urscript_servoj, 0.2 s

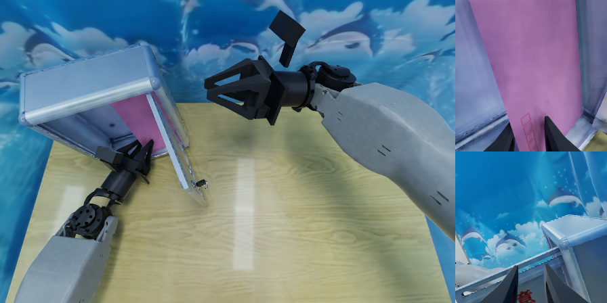R joints -44 -30 61 66 -73 -2 75, 608 17 287, -17 95 26, 90 26 -35, 23. L joints -4 17 -10 -80 15 -8 14, 622 211 50, 92 -36 -14, -36 -93 1, 26. Camera 414 -7 548, 34 1 -94, 0 -100 -2
servoj([-0.7653, -0.5178, 1.0733, 1.1442, -1.2797, -0.0291, 1.3130]) # right
rq_move(190) # right
servoj([-0.0613, 0.2990, -0.1709, -1.3991, 0.2642, -0.1357, 0.2530]) # left
rq_move(181) # left

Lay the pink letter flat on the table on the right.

servoj([-0.7637, -0.5178, 1.0778, 1.1436, -1.2808, -0.0368, 1.3150]) # right
rq_move(187) # right
servoj([-0.0521, 0.3106, -0.1733, -1.3989, 0.2680, -0.1287, 0.2721]) # left
rq_move(216) # left
